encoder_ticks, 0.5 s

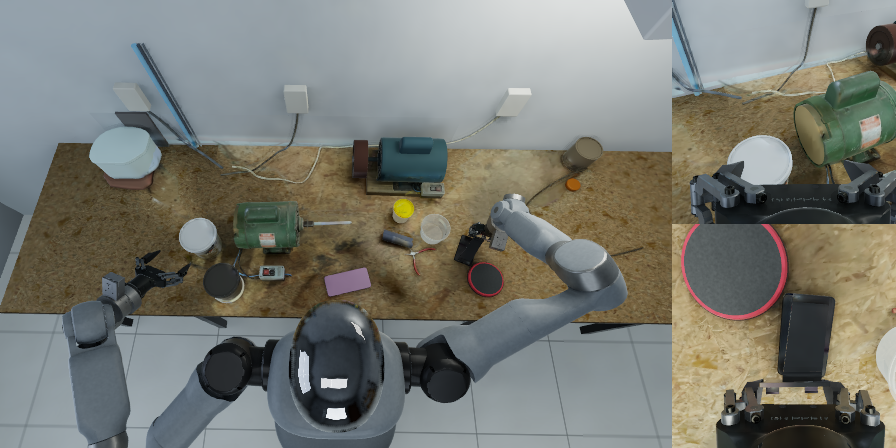R joints -119 -37 37 88 -32 32 -17, 454 -510 73, 14 -5 -99, 31 95 0, 62. L joints 143 -53 -114 -121 -52 36 51, 298 476 287, 75 -28 -61, -35 -94 -1, 102. Camera -26 3 1336, 38 0 -92, 2 -100 0
698,1622,2469,3048,1681,2418,1853,62,3676,1450,750,673,1461,2454,2633,102

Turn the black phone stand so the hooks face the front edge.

788,1611,2438,3059,1901,2401,1699,51,3676,1450,750,673,1461,2454,2633,102
